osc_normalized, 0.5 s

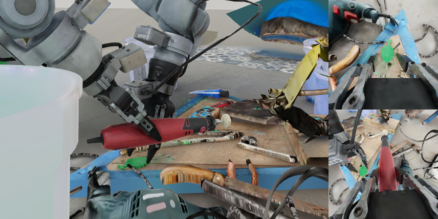R 398 -179 106, 54 39 -75, 58 -81 0, 42. L 357 -68 19, -24 -34 -91, -81 59 -1, 52. Camera 513 -876 359, -13 95 -29, 99 13 0

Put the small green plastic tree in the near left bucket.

[0.000, 0.000, 0.000, 0.000, 0.000, 0.000, 1.00, -0.007, -0.011, -0.039, 0.000, 0.000, 0.000, 0.81]
